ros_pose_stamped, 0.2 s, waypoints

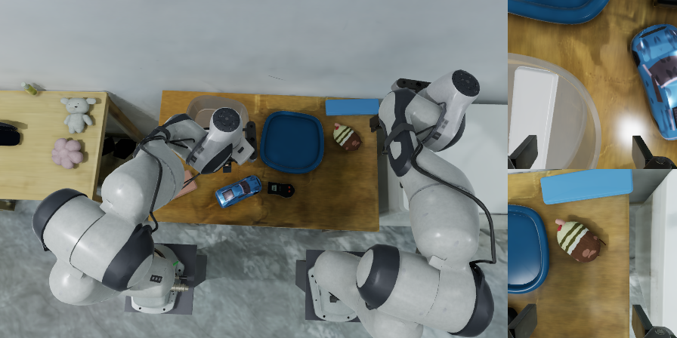R 438 -413 253, 0 14 -99, -3 -99 -14, 88. L 381 84 114, -1 7 -100, -99 -11 1, 88. Camera 69 -19 1358, 21 0 -98, 4 -100 0
right_pose: {position: {x: 0.4381, y: -0.4130, z: 0.2528}, orientation: {x: -0.998, y: 0.014, z: 0.001, w: 0.069}}
right_gripper: {position: 0.0877}
left_pose: {position: {x: 0.3813, y: 0.0839, z: 0.1141}, orientation: {x: -0.743, y: 0.668, z: 0.029, w: 0.022}}
left_gripper: {position: 0.0875}

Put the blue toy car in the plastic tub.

right_pose: {position: {x: 0.4376, y: -0.4129, z: 0.2529}, orientation: {x: -0.997, y: 0.011, z: 0.002, w: 0.070}}
right_gripper: {position: 0.0878}
left_pose: {position: {x: 0.3423, y: 0.0615, z: 0.1169}, orientation: {x: -0.782, y: 0.621, z: 0.042, w: 0.027}}
left_gripper: {position: 0.0876}
